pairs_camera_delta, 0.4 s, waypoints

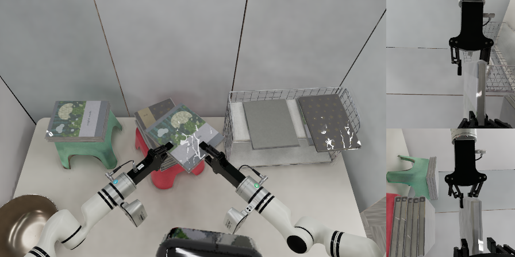R 32 62 862, -70 -60 38, 1 -54 -84, 37. L -69 55 871, 70 -59 39, -1 55 84, 12. Camera 1048, 0 -54 -84

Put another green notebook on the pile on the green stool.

R: position x=+0 y=+1 z=+1 rotation rx=-0.1 ry=+0.1 rz=+0.0 grip=+1 | L: position x=-108 y=-40 z=+45 rotation rx=+0.9 ry=-8.4 rz=-14.0 grip=-12
